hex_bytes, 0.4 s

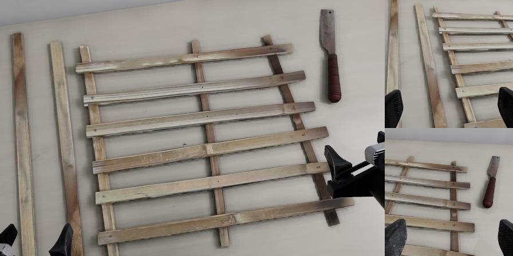R 264 633 202, -22 55 81, 97 2 26, 86. L -244 674 71, 9 55 83, 99 -14 -1, 90. Camera 873, 0 94 35, 100 0 0

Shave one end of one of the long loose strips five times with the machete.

9BA9B3C106DC3FC94041C82A79CA439463517713A4
